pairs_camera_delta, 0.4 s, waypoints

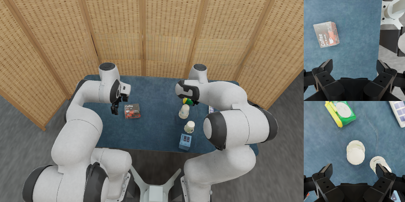R 246 1 1163, -3 55 83, 75 56 -34, 85. L -200 37 1001, -2 58 82, -9 81 -58, 85. Camera 1152, 1 -56 -83

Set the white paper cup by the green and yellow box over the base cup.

R: position x=+2 y=+0 z=-6 rotation rx=-0.6 ry=+0.4 rz=-0.3 grip=+1
